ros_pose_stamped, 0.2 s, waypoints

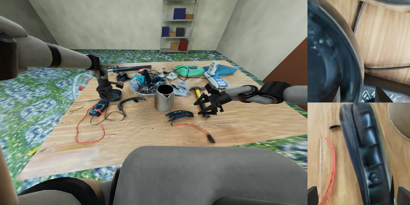R 364 -166 103, -1 77 -64, 100 2 0, 60. L 481 372 67, -15 8 -99, -97 -22 13, 27. Base. Camera 64 59 449, 70 2 -71, 2 -100 -1
right_pose: {position: {x: 0.3642, y: -0.1659, z: 0.1027}, orientation: {x: -0.635, y: -0.646, z: -0.297, w: 0.302}}
right_gripper: {position: 0.0602}
left_pose: {position: {x: 0.4807, y: 0.3721, z: 0.0669}, orientation: {x: 0.776, y: -0.625, z: -0.085, w: 0.016}}
left_gripper: {position: 0.0267}
base: {forward: 0.0000, left: 0.0000, turn_left: 0.000}

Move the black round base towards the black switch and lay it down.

right_pose: {position: {x: 0.3642, y: -0.1656, z: 0.1027}, orientation: {x: -0.635, y: -0.646, z: -0.297, w: 0.302}}
right_gripper: {position: 0.0616}
left_pose: {position: {x: 0.4782, y: 0.3728, z: 0.0560}, orientation: {x: 0.775, y: -0.625, z: -0.086, w: 0.017}}
left_gripper: {position: 0.0254}
